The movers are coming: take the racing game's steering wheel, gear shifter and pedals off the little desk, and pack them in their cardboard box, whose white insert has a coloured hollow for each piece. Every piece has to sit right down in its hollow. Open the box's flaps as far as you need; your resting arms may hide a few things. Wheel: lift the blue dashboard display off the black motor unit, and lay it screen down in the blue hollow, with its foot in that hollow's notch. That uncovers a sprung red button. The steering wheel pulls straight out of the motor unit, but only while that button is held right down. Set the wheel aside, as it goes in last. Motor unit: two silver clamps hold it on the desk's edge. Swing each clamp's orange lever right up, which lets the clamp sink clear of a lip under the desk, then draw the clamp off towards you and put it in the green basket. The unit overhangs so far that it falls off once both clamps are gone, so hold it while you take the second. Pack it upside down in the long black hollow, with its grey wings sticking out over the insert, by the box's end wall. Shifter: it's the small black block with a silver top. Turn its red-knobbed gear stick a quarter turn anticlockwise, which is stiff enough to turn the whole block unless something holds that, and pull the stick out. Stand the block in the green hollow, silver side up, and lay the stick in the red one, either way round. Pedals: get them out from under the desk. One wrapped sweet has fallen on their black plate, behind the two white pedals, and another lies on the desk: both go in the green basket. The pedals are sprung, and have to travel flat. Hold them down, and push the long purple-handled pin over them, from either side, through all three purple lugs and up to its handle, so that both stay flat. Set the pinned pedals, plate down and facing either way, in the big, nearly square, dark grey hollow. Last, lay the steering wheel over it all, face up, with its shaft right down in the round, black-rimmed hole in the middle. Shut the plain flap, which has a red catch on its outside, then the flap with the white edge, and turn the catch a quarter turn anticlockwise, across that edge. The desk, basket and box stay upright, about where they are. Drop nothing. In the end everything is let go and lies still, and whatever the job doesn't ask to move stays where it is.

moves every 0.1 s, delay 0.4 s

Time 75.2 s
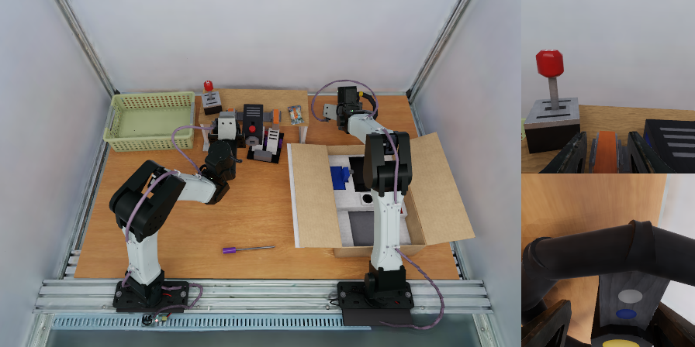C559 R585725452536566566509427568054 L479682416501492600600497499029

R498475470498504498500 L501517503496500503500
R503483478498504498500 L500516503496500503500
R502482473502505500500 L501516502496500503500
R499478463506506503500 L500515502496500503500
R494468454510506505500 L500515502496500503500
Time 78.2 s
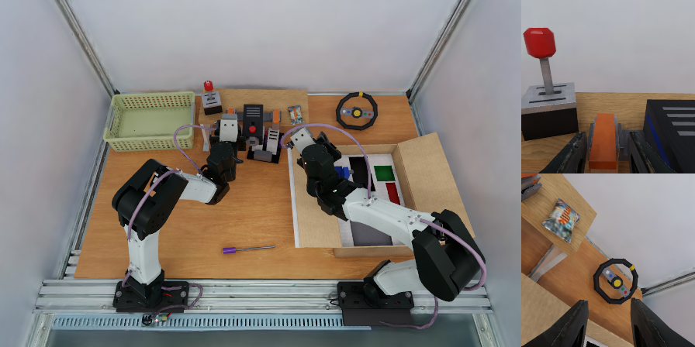C559 R540680392511523597571430509030 L479687416502497600600500498029

R478510495512503529500 L499504501
R478509496512502530500 L500505501
R478510497511502531500 L500504501
R478511498511501531500 L499504501
R477510500510501531500 L500505501
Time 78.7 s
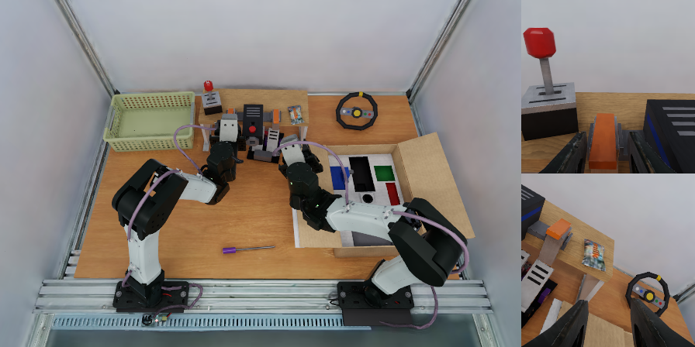C559 R527683390505512599589454501030 L479687416502497600600500498029

R483503510509501527500 L500504501
R488494518508502524500 L499504501
R495488518507502518500 L499504501
R500488518505502512500 L500504501
R505492518503502507500 L499504501
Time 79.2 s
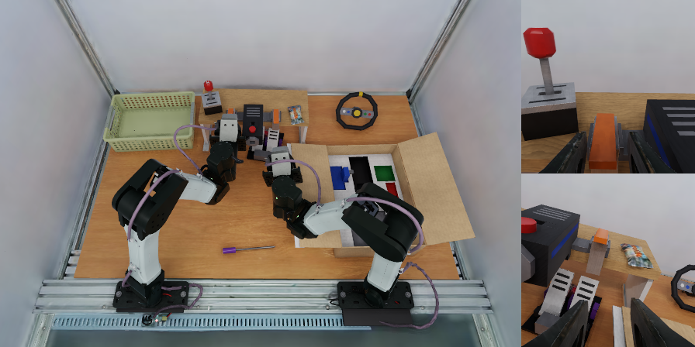C559 R515692390500504600598482501030 L479687416502497600600500498029

R507495519501502504500 L499504501
R506497517 L499504501
R505499514 L500504501
R504501513 L500505501
R504502514 L499504501
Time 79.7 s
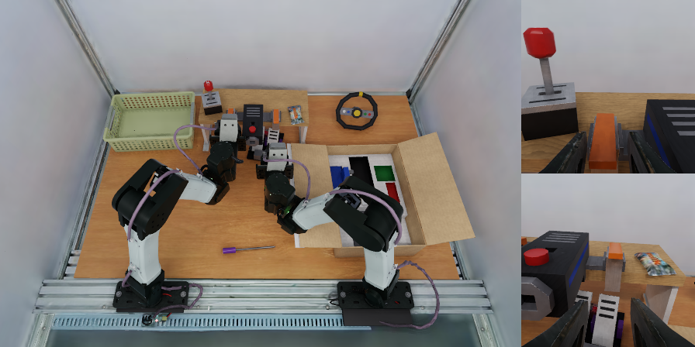C559 R512689396501498600600497499030 L479687416502497600600500498029

R504502514 L500504501
R504503512 L499504501
R504504508 L500503501
R504505506498500497500 L500503501
R504505505498500497500 L499503501
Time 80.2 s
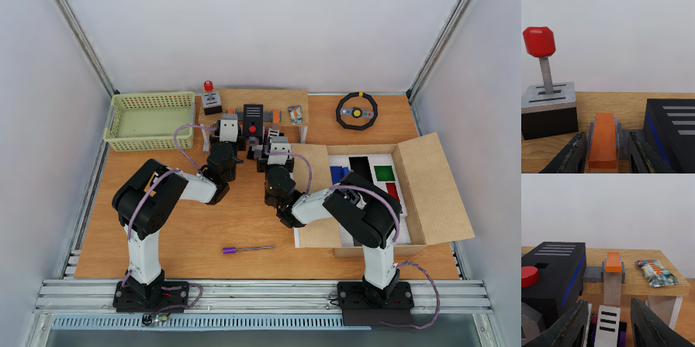C559 R512688400501497600600500499030 L479687416502497600600501498029

R505505505498501497500 L499503501
R505505505498501497500 L500503501
R506505505498501497500 L500503501
R506504505498501498500 L499503501
R506504505498501498500 L499503501
